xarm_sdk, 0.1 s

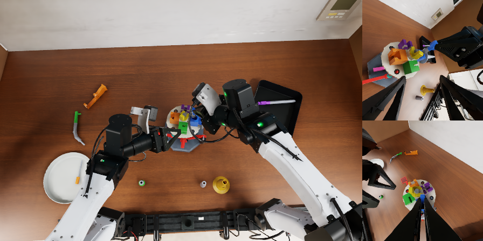R 322 -34 236, 45 61 -65, 78 -62 -4, 7. L 267 49 210, 41 -81 -42, -38 -58 72, 64. Camera 30 31 903, 37 -2 -93, -5 -100 0
right.set_servo_cartesian([321.6, -33.6, 235.6, -176.3, -49.0, 48.7])
right.set_gripper_position(67)
left.set_servo_cartesian([267.0, 48.6, 210.2, 120.5, -33.2, 9.2])
left.set_gripper_position(576)

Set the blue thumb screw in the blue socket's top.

right.set_servo_cartesian([318.4, -35.5, 228.6, -175.9, -48.3, 48.4])
right.set_gripper_position(0)
left.set_gripper_position(577)
